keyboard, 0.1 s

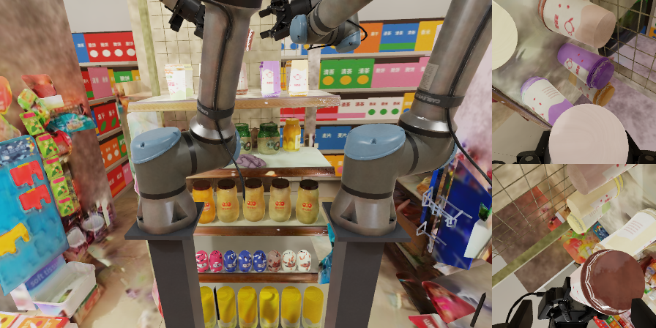R 51 -129 980, -93 23 29, 0 78 -62, 87. L -69 -106 980, 77 55 32, 24 -71 66, 61. Camera 112, -1 36 93, 100 3 0

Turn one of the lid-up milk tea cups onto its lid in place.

R> d6 f1 w2 L> d2 f5 i1 e1 j3 x40
